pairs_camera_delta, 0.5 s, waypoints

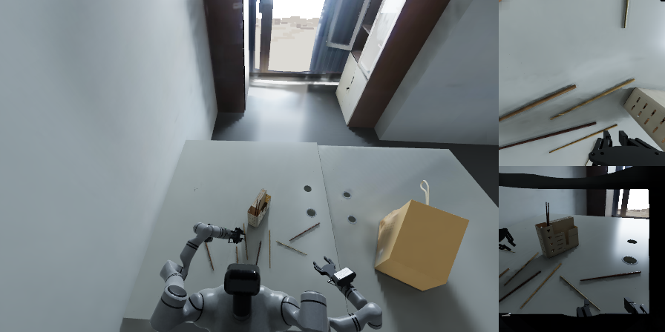R 383 514 1115, -33 -25 91, 92 -29 25, 62. L -40 421 1244, 59 35 73, 15 -94 32, 19. Camera 1349, 0 -63 -78

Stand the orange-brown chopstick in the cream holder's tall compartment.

L: position x=-134 y=+135 z=-5 rotation rx=+10.1 ry=-8.0 rz=+48.5 grip=+1
